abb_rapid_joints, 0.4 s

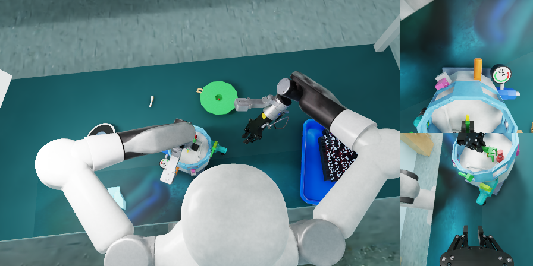R joints 106 45 -126 -80 62 16 72, 386 -146 183, -32 54 -77, 94 7 -34, 20. L joints -105 32 116 -106 25 -36 -55, 381 75 146, 15 -7 -99, 45 89 0, 7. Camera 8 51 1260, 36 -2 -93, -9 -100 -1
T_ROB_R: MoveAbsJ [106.0,44.6,-125.7,-80.1,62.4,15.9,72.2], vmax, fine, tool0;
T_ROB_R: g_MoveTo 19.7;
T_ROB_L: MoveAbsJ [-104.8,31.7,116.2,-106.1,25.0,-35.6,-55.0], vmax, fine, tool0;
T_ROB_L: g_MoveTo 6.9;

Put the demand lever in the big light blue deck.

T_ROB_R: g_MoveTo 20.3;
T_ROB_L: MoveAbsJ [-103.6,30.1,116.5,-104.3,25.5,-34.9,-54.9], vmax, fine, tool0;
T_ROB_L: g_MoveTo 0.0;
